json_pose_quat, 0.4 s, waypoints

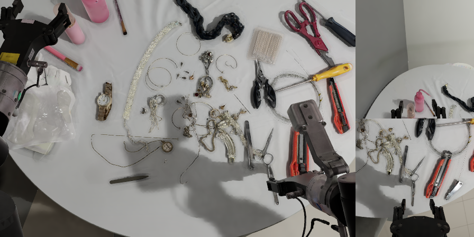R 294 -218 81, 22 4 -98, 21 -98 0, 59. L 567 237 253, 95 -13 -27, -13 -99 1, 71. Camera 246 5 743, 25 0 -97, -1 -100 0
{"right": {"position": [0.294, -0.218, 0.081], "rotation": [0.010, -0.988, -0.106, -0.110], "gripper": 0.059}, "left": {"position": [0.567, 0.237, 0.253], "rotation": [0.043, 0.796, -0.052, 0.601], "gripper": 0.071}}

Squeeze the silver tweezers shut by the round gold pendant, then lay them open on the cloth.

{"right": {"position": [0.249, -0.212, 0.033], "rotation": [0.004, -0.997, -0.077, -0.029], "gripper": 0.019}}
